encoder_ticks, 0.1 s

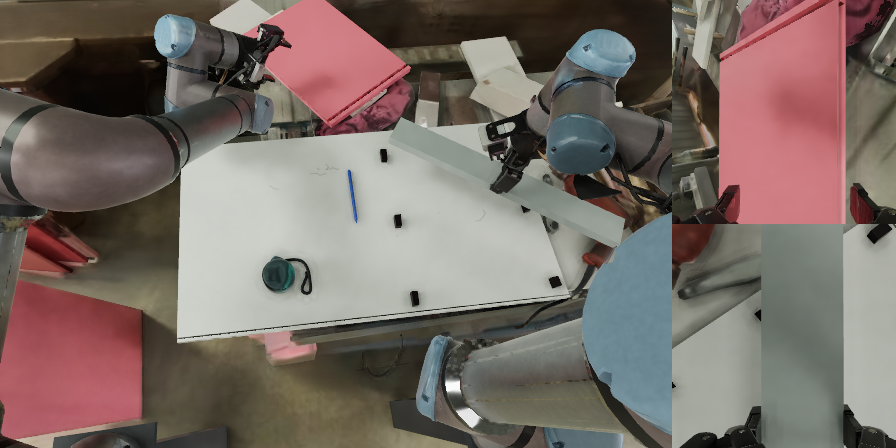R joints 62 -90 122 -122 -90 -82, 443 -431 126, 0 0 -100, -82 58 0, 63. L joints 66 -31 67 -173 -115 -68, 858 -5 71, 45 -65 -62, -35 51 -79, 88. Camera 70 8 772, 42 -12 -90, -13 -99 7
2759,1022,3440,660,1019,1120,63,2799,1697,2811,78,744,1269,88

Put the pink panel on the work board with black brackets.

2759,1022,3440,660,1019,1120,23,2799,1715,2806,64,744,1269,53
